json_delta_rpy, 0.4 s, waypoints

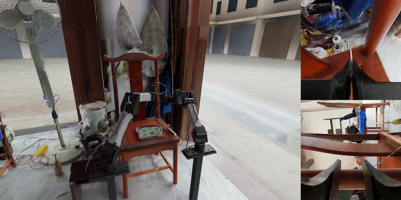R 608 -226 574, 51 86 -6, -9 -2 -100, 34. L 516 -135 578, 86 -28 -43, -32 -95 -1, 1. Camera -738 280 1094, 90 -28 -34, -30 -95 0

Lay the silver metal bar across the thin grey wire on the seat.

{"right": {"position": {"x": -23.0, "y": -51.4, "z": 0.1}, "rotation": {"roll": -12.5, "pitch": 0.4, "yaw": -14.2}, "grip": 0.41}, "left": {"position": {"x": -13.6, "y": 5.2, "z": -2.0}, "rotation": {"roll": -0.1, "pitch": -0.7, "yaw": 0.0}, "grip": 0.00}}
